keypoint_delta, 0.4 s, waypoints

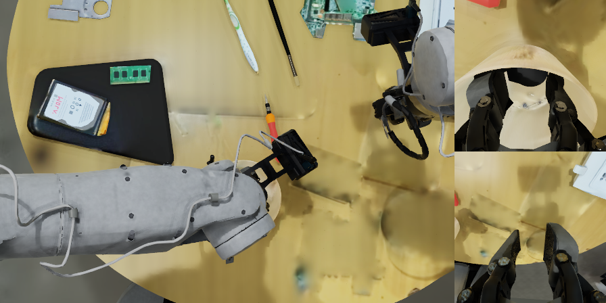R 248 720 145, 0 100 0, 98 0 20, 28. L 41 835 26, 17 98 9, 56 -2 -83, 42. Camera 851, 0 99 12, 100 0 0

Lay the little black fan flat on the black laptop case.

R500500500496500499504500501 L499418500475501535522499466
